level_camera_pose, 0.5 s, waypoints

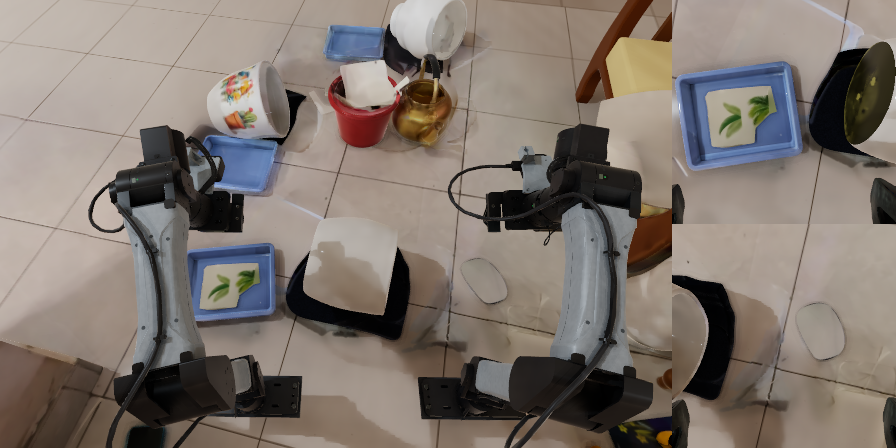R 320 600 381, -1 91 42, 100 1 1, 98. L -236 598 383, 2 91 41, 100 -1 -3, 91. Camera 1008, -1 85 52, 100 2 0
R580650345499591542600501501098 L441649346502591541600499497091

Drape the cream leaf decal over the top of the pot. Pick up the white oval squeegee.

R584664345497594535600500508098 L435663347502594534600499497074
